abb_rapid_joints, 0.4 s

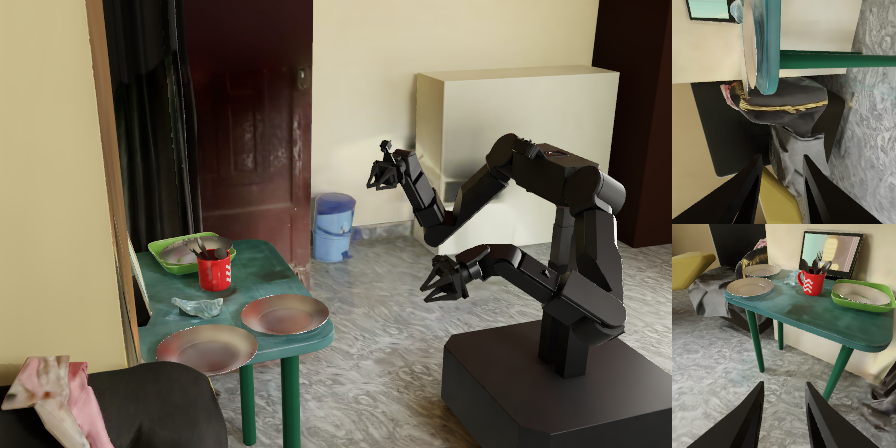R joints -33 27 -5 -118 -54 8 76, 579 -222 170, 80 52 -29, 54 -84 -1, 32. L joints 32 -42 -21 112 -13 -44 -51, 633 281 49, 93 5 -37, -37 -5 -93, 32. Torso joints 220. Base. Camera 1345 1730 813, -30 -89 -34, -95 31 0
T_ROB_R: MoveAbsJ [-32.6,26.8,-4.6,-117.5,-54.4,8.4,76.2], vmax, fine, tool0;
T_ROB_R: g_MoveTo 31.8;
T_ROB_L: MoveAbsJ [31.9,-42.4,-21.0,111.6,-12.6,-44.4,-51.0], vmax, fine, tool0;
T_ROB_L: g_MoveTo 31.6;
Set_torso [220.0];
Set_base [0.0,0.0,0.0];

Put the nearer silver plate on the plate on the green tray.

T_ROB_R: MoveAbsJ [-33.4,30.4,-1.8,-117.9,-56.6,5.9,73.9], vmax, fine, tool0;
T_ROB_R: g_MoveTo 30.3;
T_ROB_L: MoveAbsJ [33.3,-42.9,-21.7,111.8,-12.5,-46.1,-50.9], vmax, fine, tool0;
T_ROB_L: g_MoveTo 29.7;
